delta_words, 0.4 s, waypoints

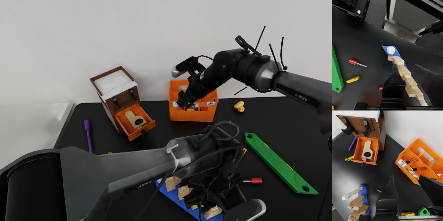R 51 418 414, -39 85 35, 72 4 70, 61. L 95 493 110, 5 98 -18, -93 -1 -36, 43. Camera 628, -3 76 65, 100 4 0

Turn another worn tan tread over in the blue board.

R right 0 tipaway 0 open 1 L right 10 down 41 near 3 cw 1 tipright 1 open 1
